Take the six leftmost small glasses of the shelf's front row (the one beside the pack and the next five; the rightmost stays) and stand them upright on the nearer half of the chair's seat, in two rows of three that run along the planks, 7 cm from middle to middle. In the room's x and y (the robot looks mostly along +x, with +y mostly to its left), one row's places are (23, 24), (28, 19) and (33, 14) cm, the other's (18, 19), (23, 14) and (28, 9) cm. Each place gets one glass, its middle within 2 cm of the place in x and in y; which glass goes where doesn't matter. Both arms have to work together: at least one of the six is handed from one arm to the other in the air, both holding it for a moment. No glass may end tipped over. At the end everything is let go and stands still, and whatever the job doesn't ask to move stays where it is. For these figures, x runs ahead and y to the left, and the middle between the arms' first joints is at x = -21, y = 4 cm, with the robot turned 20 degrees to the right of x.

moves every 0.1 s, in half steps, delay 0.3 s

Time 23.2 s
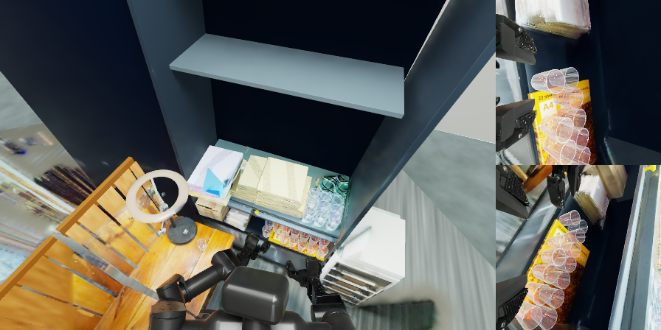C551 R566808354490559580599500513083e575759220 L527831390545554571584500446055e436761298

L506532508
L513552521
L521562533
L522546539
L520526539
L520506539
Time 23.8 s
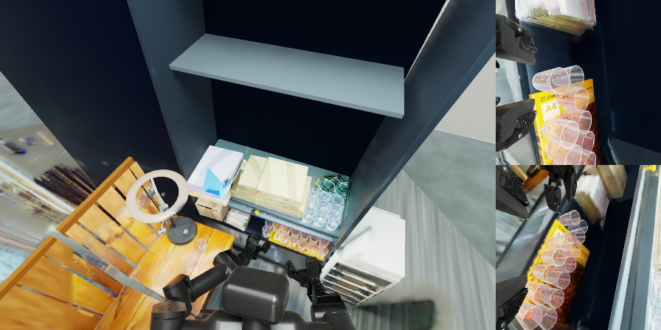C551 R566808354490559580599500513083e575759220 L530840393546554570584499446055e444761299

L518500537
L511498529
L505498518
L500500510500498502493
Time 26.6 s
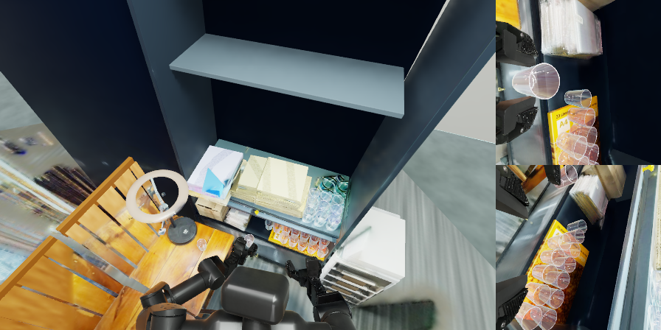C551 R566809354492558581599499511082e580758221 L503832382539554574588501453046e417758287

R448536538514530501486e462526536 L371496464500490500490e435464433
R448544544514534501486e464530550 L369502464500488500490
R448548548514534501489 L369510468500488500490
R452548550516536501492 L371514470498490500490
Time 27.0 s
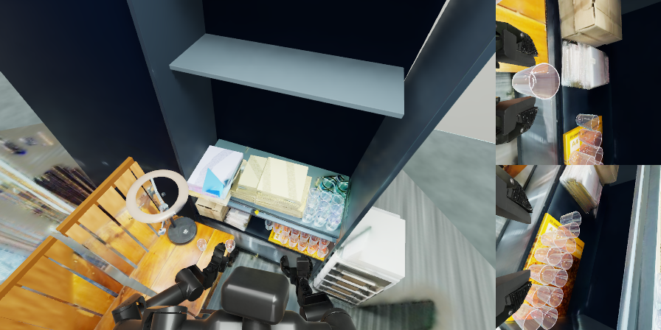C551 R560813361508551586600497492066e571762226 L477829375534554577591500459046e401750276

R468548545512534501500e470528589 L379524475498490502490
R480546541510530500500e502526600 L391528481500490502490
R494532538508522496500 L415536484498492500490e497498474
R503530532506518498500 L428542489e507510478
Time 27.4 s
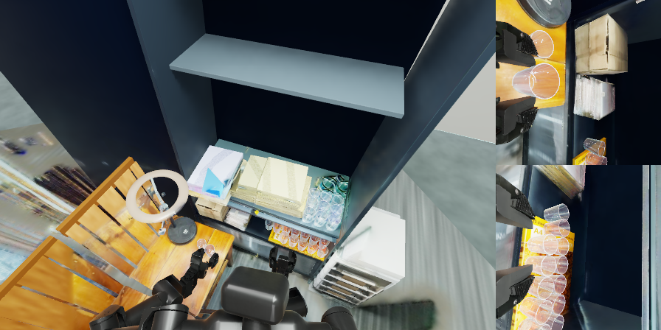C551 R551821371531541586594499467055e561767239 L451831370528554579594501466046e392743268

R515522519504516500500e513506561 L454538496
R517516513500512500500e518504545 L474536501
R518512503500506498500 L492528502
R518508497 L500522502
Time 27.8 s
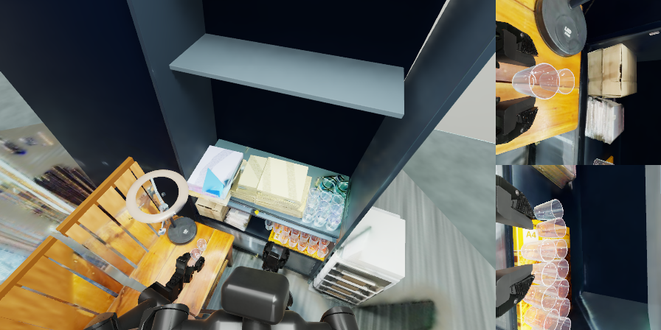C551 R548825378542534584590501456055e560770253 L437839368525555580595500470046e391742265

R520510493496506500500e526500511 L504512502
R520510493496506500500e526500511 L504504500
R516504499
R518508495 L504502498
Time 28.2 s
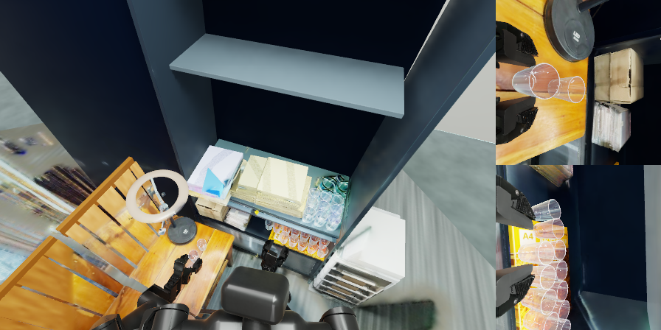C551 R549826379543534584589500454055e561771258 L435843368525555580595500470046e394745265

R518508495 L504502498
R512504497 L504502498
R504502498
hold
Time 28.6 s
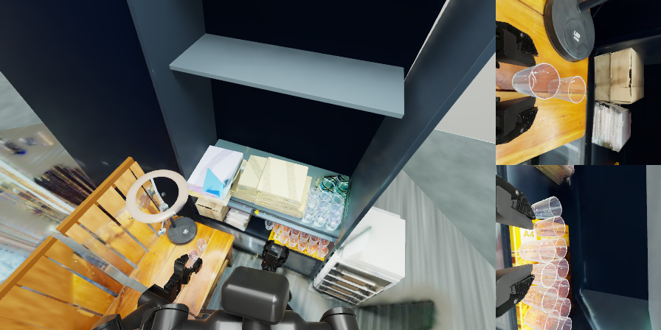C551 R550827379544534583588500453055e563771259 L435843368525555580595500470046e394745265

hold
hold
hold
R502518504 L500500500500500500516
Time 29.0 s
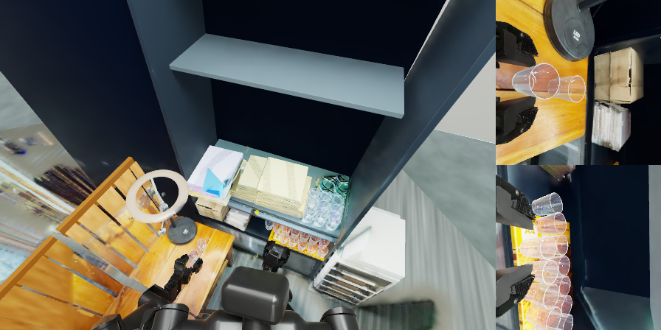C551 R551827379544535583588500453055e563771259 L435843368525554580595500470046e394746265

R502536508 L500500500500500500516
R507560520 L500500500500498500513
R517572533e482492581 L498500500500498500506
R524556539e494488586
R522528545
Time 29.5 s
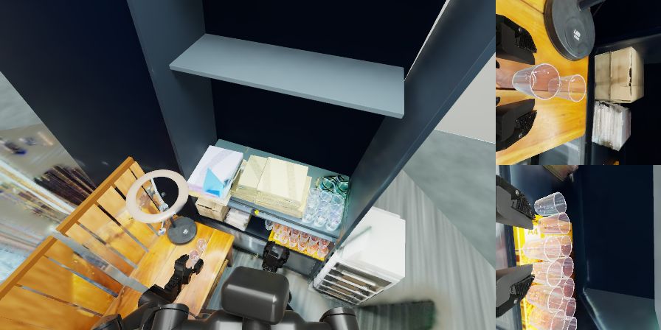C551 R550833381544534583588501453055e561770265 L436844368525555580595500470059e394746265

R513510533
R505504518
R501502512
R501500514
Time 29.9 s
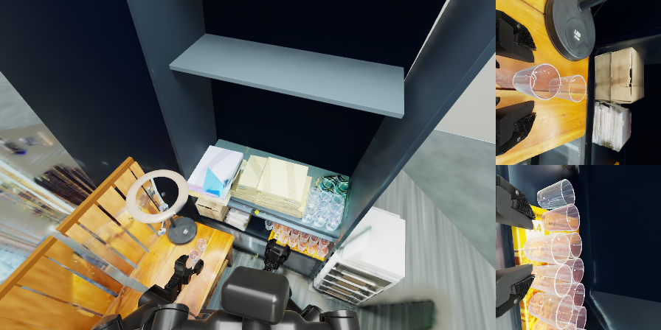C551 R555841388545534583588500452055e559768277 L436844368525555580595500470061e394746265

R495498512e503494524
R488500507e499492524
R481496511
R486498507
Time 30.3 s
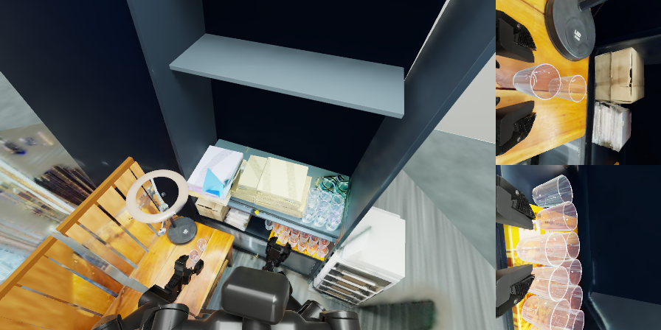C551 R556842390545535582587500451055e559767281 L436844368525555580596500470061e394746265

R494500510
R499500512
R501496516
R501498514
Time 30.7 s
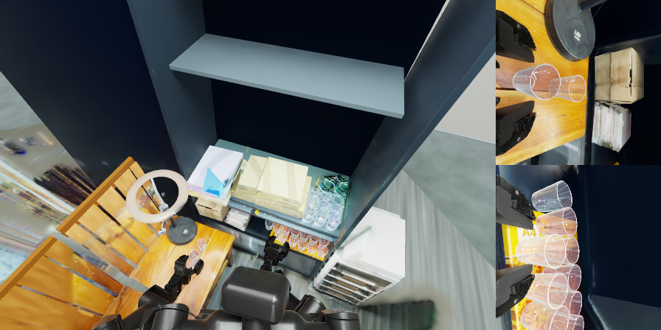C551 R554842392545535582588500452055e558766285 L436844368525555580596500470061e394746265

R500498508502498500493
R496498504502498500493
R498502500500500500486
R496500502500500500486
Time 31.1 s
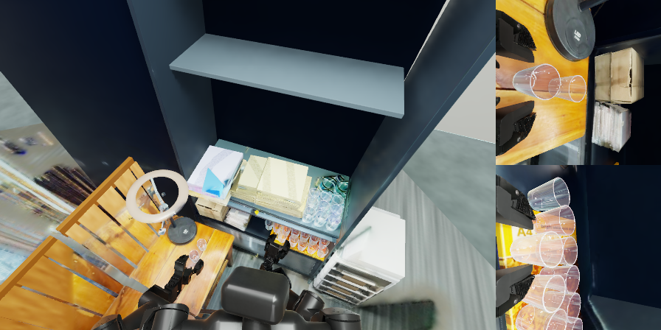C551 R555841394544534583588500453053e558765288 L436844368525555580596500470061e394746265

R496498502500498500486
R496498500500498500486
R498500498500500500493
R498502498500500500493
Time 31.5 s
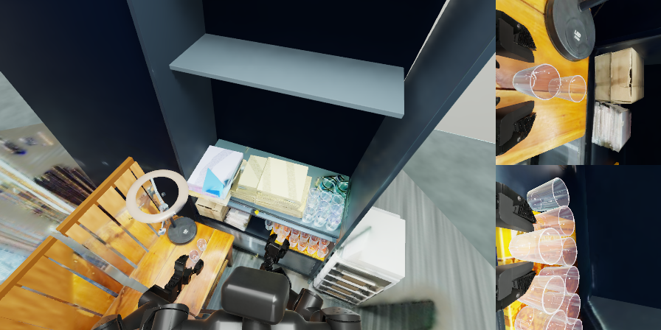C551 R555841395544534583588500453045e557764288 L436844368525555580596500470061e394746265

R500502500500500500493
hold
hold
hold
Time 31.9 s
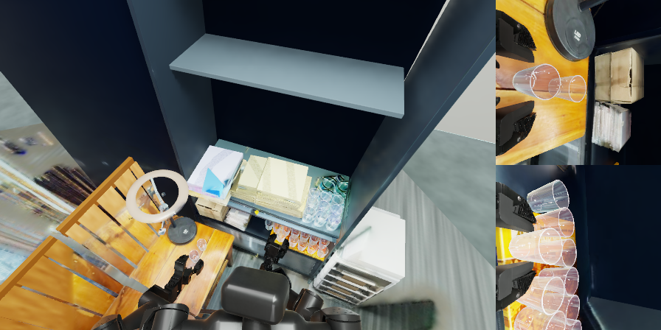C551 R555842394544534583588500453045e558765288 L436844368525555580596500470061e394745265

R494492490 L493480476
R487484477 L486460453
R477484471500496502490 L504446452496510504508
R469484471500492502490 L532434465492520506508
R461480466500484500490 L569430483490526508507
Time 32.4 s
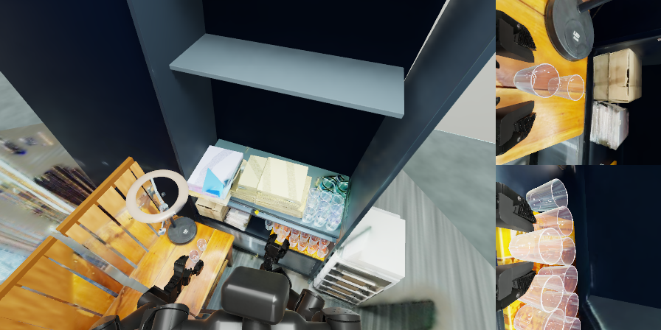C551 R555840393545534582588499452045e561765286 L434839364524554580596500471061e391741264

R452478462500478502490 L594436492490526510500
R442478461500476502490 L614438503490528508500
R436478463500476502490e543498486 L616446509490528508500
R431478465500476502490e536496490 L617450515492528510500e523536529
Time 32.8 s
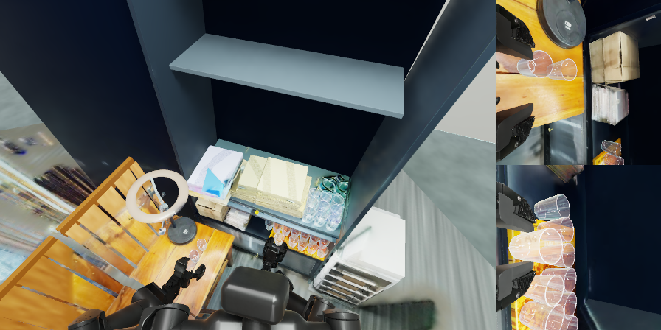C551 R548836386537534586592500461045e571767281 L447827358533562571590502456069e384730266

R433480467500474500490 L625454518492528508500e536556538
R431480471500476502490 L625456524492528506500
R433484469500476500490 L623458527492528506500
R429482471500476500490 L627464524490528508500
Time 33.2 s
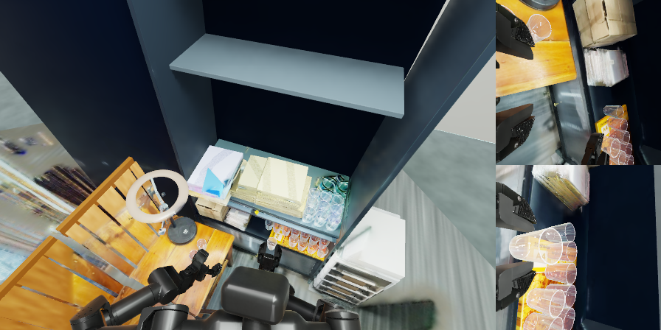C551 R535831379521534592597500477045e580766278 L470819358541571557579504438069e387734274

R431484471500476500490 L629468524490528508500
R439484477500478502490 L613476525492524506500e594542586
R449486484500482502490 L595484524494520506500e587528574
R464490490502488500490 L565498519496514504500
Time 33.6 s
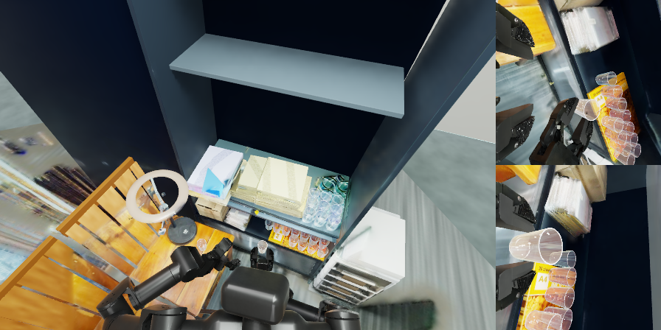C551 R522829373506535594600500494045e583766277 L495813362547578542565502424069e401745289

R472492493502490500490e498502492 L545502516498510504500
R486496495 L516508509498504504500
R496498498 L508500502
hold
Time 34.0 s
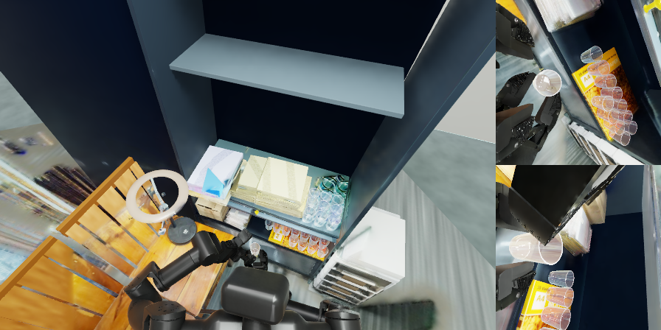C551 R514827371496534594600500505045e584766277 L510812366549581533556500417069e414750301

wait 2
L506512506
L513524513
L519528513
L520526511
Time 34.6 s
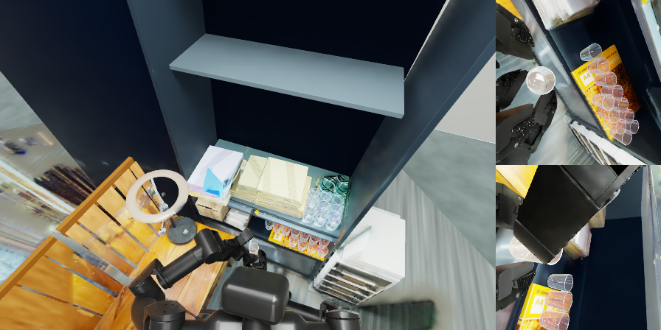C551 R513826370495534594600500505045e584766276 L511813366549581533556500417069e416750303

L514520509
L510514506
L506506502500502500493
L504500500500502500493
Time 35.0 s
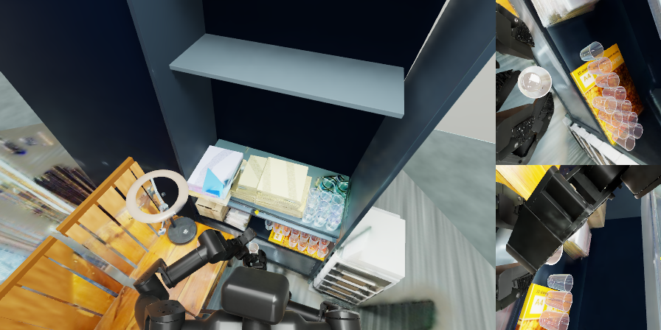C551 R513826370495534594600500505045e584766276 L514818369549581533556500417069e419751304

L502498502502500500486
L502500502502500500486
L502500500500500500486
L500500498500500500486
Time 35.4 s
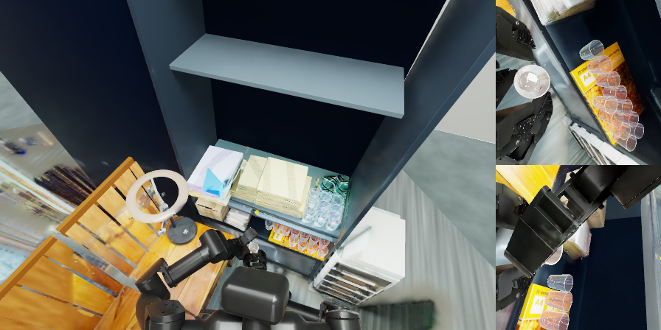C551 R513826370495534594600500505045e584766276 L515819369549581533555500417062e420751304

L500500498500500500486
L500500500500500500486
L500500500500500500493
L500500500500500500493
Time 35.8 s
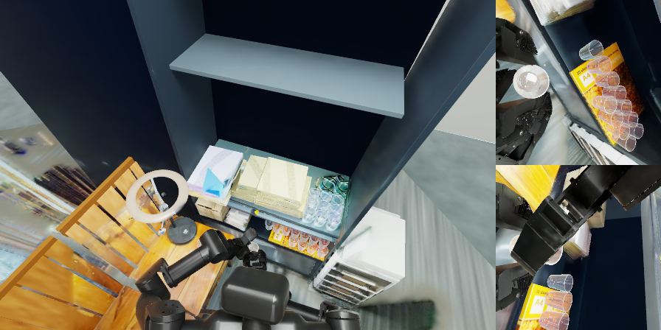C551 R513826370495534594600500505045e584766276 L515819369549581533555500417050e420751304

L500500500500500500493
hold
hold
hold
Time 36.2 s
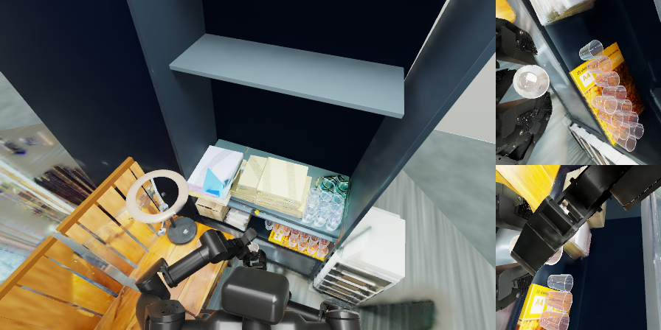C551 R513826370495534594600500505045e584766276 L515819369549581533555500417050e420751304

R500500500500500500514
R500500500500500500510
R500500500500500500508
hold
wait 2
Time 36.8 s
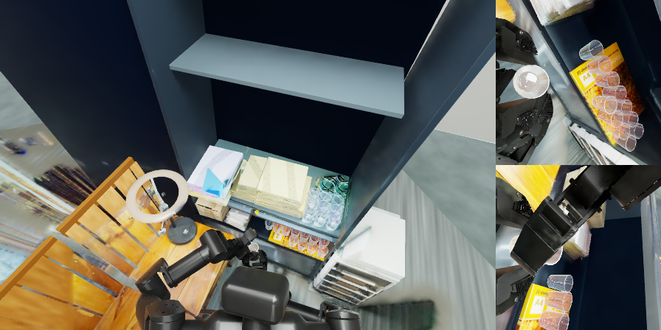C551 R513826370495534594600500505053e584766276 L515819369549581533555500417050e420751304

hold
R503504468 L500490500
R505506438 L500482500
R517512437498508500500 L482478505500494500490
R530506457498516500500 L462480508500488500490
R545498482498522500500 L428486503500478500490
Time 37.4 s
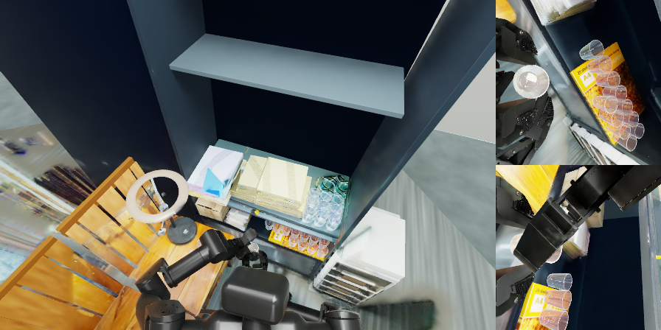C551 R514826365496533594600500505054e585766274 L515818368549581532555500417050e419751303

R556496494498524502500 L410490494500472500490
R560494507500524502500 L393498485500468500490
R562498509500526500500e493504478 L385502479498466498490
R561498515500526500500e489506477 L381508475498464500490
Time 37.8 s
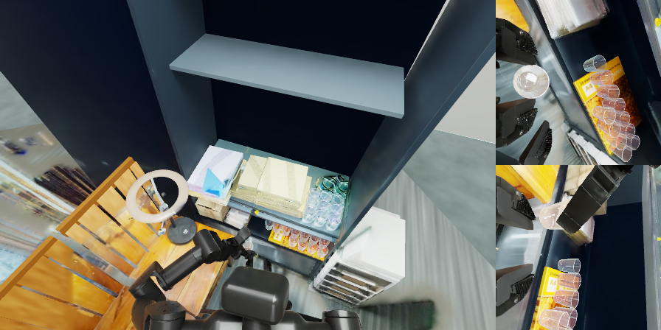C551 R522826360509534593600500490054e585767269 L502814369543581540566501425050e413751297

R563502515498526500500 L381508475500464500490e456498406
R565500519498526498500 L385512471498466498490e460492404
R561498521500526498500 L381518473498464500490
R559498525500526500500e478506493 L381522471500464502490
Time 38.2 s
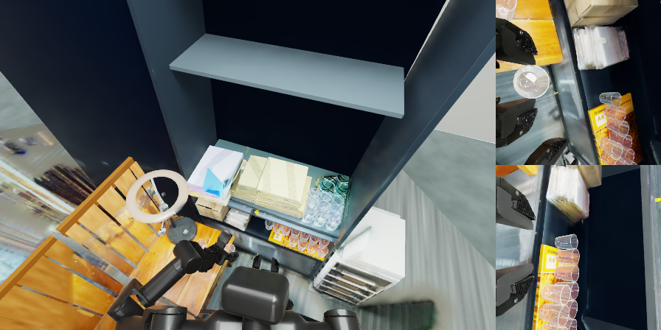C551 R534825363526534590596501472054e584767266 L479815365533581549583501444050e402750281

R559500527500526500500e474508493 L383524467500464500490
R561504525498526500500 L385532465498464500490
R561506525498526498500 L385536465498464500490
R553502528500524498500 L397542467498468500490
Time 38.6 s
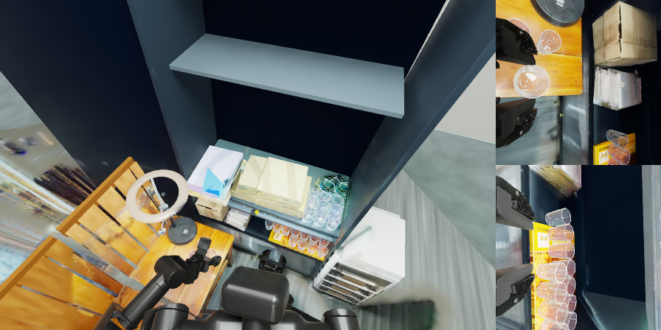C551 R546824368542534584589501455054e581768267 L455818360519580556595500467050e395746264

R545502528500520500500 L407546470498470502490e511500442
R535504522500516500500e472504507 L429548479498480502490e516508459
R529504519500514500500e472504505 L449548484498488498490
R522510509498510500500 L468540493500494500490
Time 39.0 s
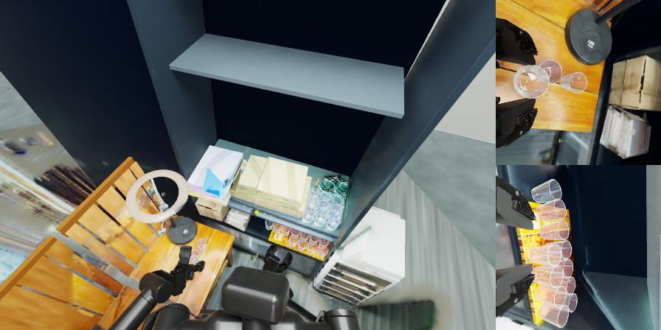C551 R556825372555535576581500441054e576769269 L434826355505581559600501490050e392742252

R518510507498506498500 L482536493
R508504504 L498530496
R504500502 L500524502
L502512504
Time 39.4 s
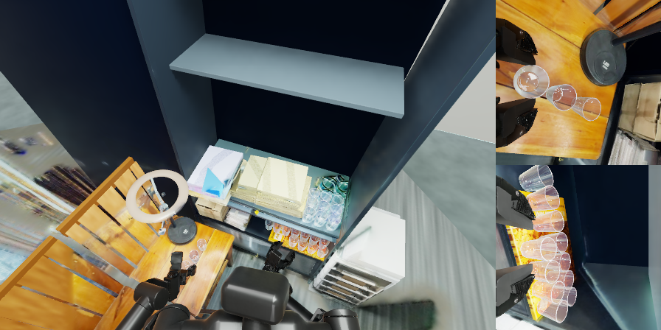C551 R560826375560535572577500436054e572769270 L427835352502581559600501495050e394743247

R504502500 L502502502
hold
hold
hold
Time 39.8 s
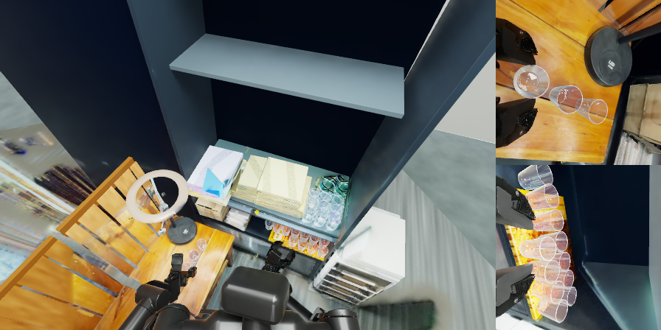C551 R560826375560535572577500436054e572769271 L427838352502581559600501495050e395744247

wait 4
R504518504 L502500500500500500514
R506536508 L502500500500500500512
R517560519 L500500500500500500509
R529574531
R539556534
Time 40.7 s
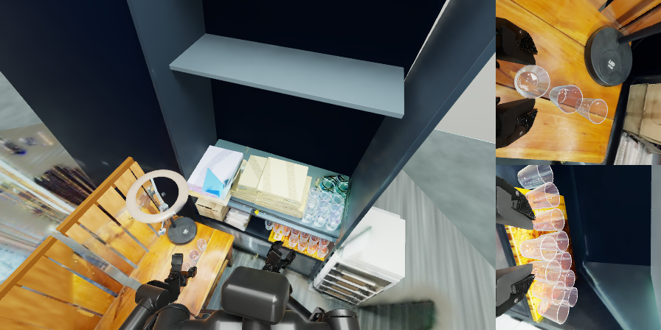C551 R561829376560535572577500436054e569769273 L427838352502581559600501496057e395744247

R541532534
R529512525
R515502515
R508502510e501492522
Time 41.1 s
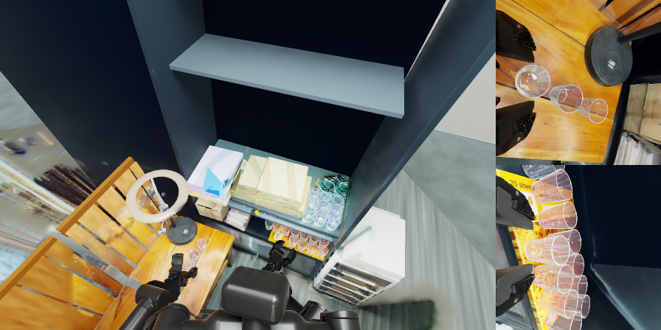C551 R566841383560535572577500436054e561768280 L427838352502581559600501496061e395745247

R506500510e501492524
R495494518
R487500513
R491500514
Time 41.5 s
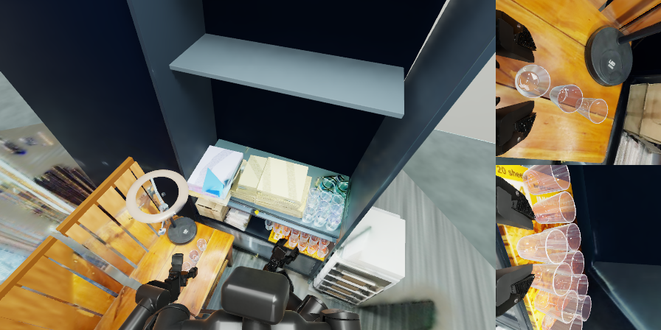C551 R569841386561535571576500435054e560766284 L427838352502581559600501496061e395745247

R503500512
R506500508502502500493
R498498504502500500493
R492494506502496496486
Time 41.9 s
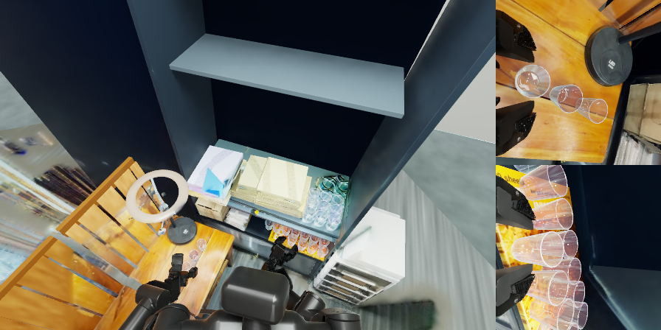C551 R569841389561535571576500435054e558765288 L427838352502581559600501496061e395745247

R496500500500498498486
R498500500500498498486
R498500500500500500486
R498500500500500500493
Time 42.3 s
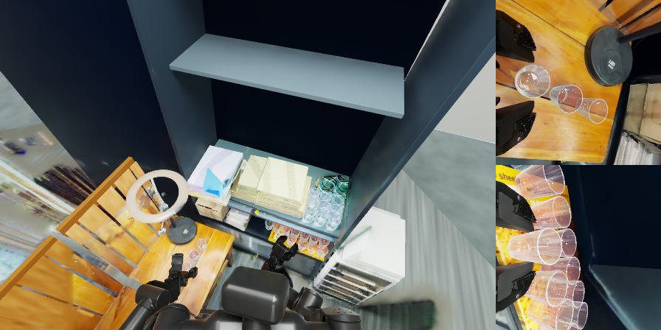C551 R569841389561534571576500435045e557764290 L427838352502581559600501496061e395745247

R498500500500500500493
R500500500500500500493
Re502504492
hold
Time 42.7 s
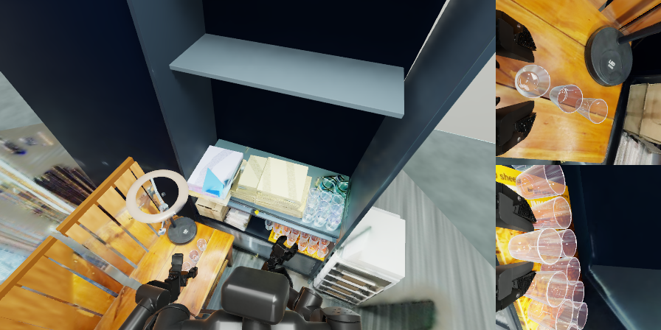C551 R569841389561534572576500435045e558764290 L427838352502581559600501496061e395744247

hold
R492492490 L501480488
R483486479 L499458474
R465484474500492502490 L519440475500512500508
R457482474500486502490 L541430482498524500508
R445480472500478502490 L580432500500534500507
